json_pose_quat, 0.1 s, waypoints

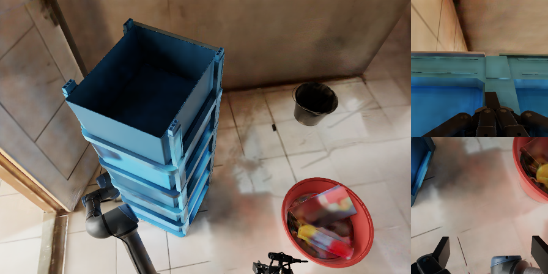R 257 -250 581, 47 2 -88, 3 -100 -1, 88. L 823 513 219, 77 -64 -6, 7 -1 100, 0. Camera 3 4 1845, 54 8 -84, 19 -98 3
{"right": {"position": [0.257, -0.250, 0.581], "rotation": [0.008, -0.970, -0.013, -0.241], "gripper": 0.088}, "left": {"position": [0.823, 0.513, 0.219], "rotation": [0.627, 0.652, 0.321, 0.282], "gripper": 0.000}}

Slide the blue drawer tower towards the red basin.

{"left": {"position": [0.823, 0.505, 0.221], "rotation": [0.629, 0.653, 0.316, 0.280]}}
